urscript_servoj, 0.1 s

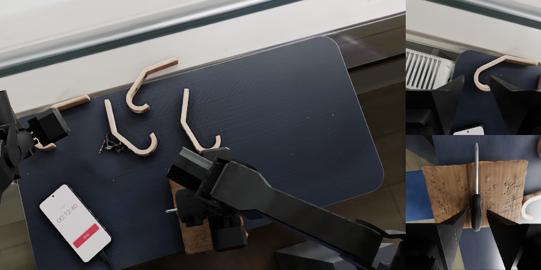R joints 45 110 81 -58 -3 -38, 255 -44 60, 1 8 -100, 99 -13 0, 39. L joints -3 121 93 -37 -7 -15, 498 300 56, 41 9 -91, 23 -97 1, 46. Camera 198 4 904, 23 -7 -97, -29 -96 0
servoj([0.7883, 1.9164, 1.4214, -1.0088, -0.0468, -0.6578]) # right
rq_move(139) # right
servoj([-0.0585, 2.1199, 1.6177, -0.6534, -0.1157, -0.2660]) # left
rq_move(120) # left

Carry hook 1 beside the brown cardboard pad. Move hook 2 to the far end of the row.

rq_move(122) # right
rq_move(121) # left
